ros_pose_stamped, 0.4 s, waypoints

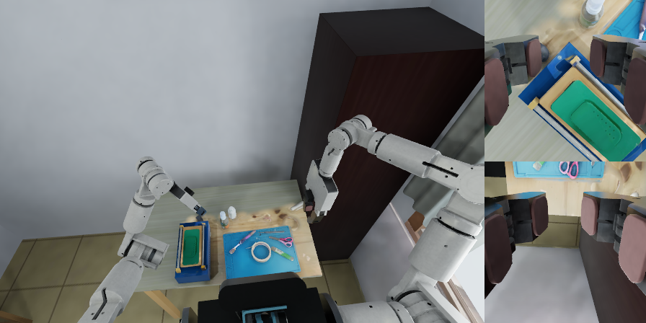R 445 -279 307, 2 2 -100, 100 0 2, 43. L 578 215 234, 19 -22 -96, -75 -67 0, 61. Camera -77 33 1257, 67 -4 -74, -10 -99 -3
right_pose: {position: {x: 0.4447, y: -0.2795, z: 0.3069}, orientation: {x: 0.706, y: 0.708, z: 0.016, w: 0.000}}
right_gripper: {position: 0.0428}
left_pose: {position: {x: 0.5778, y: 0.2152, z: 0.2344}, orientation: {x: 0.903, y: -0.404, z: 0.135, w: 0.061}}
left_gripper: {position: 0.0606}

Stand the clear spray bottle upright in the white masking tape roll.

right_pose: {position: {x: 0.4445, y: -0.2796, z: 0.3069}, orientation: {x: 0.706, y: 0.708, z: 0.016, w: 0.000}}
right_gripper: {position: 0.0425}
left_pose: {position: {x: 0.5806, y: 0.2002, z: 0.2214}, orientation: {x: 0.912, y: -0.383, z: 0.135, w: 0.058}}
left_gripper: {position: 0.0600}
